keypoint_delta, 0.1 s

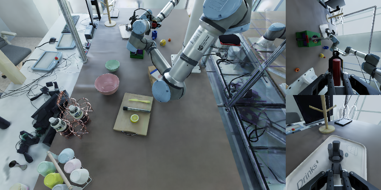R -137 975 1673, -48 71 51, 73 0 68, 21. L 64 581 1080, 27 41 87, 12 -91 40, 27. Camera 1000, 1 81 59, 100 -1 0

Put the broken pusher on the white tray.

R500500500484500485516500514 L500500500497525489503475511
